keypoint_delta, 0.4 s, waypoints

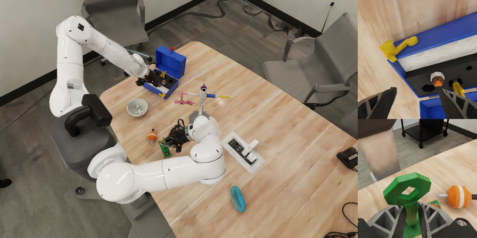R -74 1014 452, -79 60 -7, -5 5 100, 14. L -127 1014 867, 42 87 27, -55 1 84, 49. Camera 1146, 0 86 51, 100 0 0

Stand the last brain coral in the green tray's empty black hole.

R500500500500500507500500493 L503503532482499511501499514
